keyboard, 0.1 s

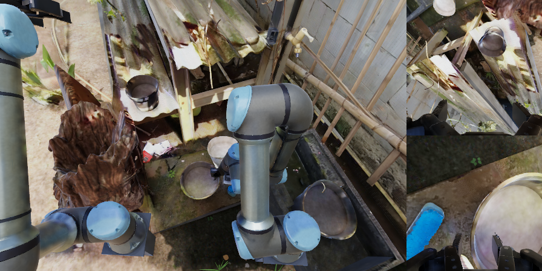R 77 1120 473, -20 98 3, -98 -20 5, 45. L -373 314 557, 32 68 66, -95 24 21, 88. Camera 1269, -1 83 55, 100 1 0

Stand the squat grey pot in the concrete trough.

R> f3 x1
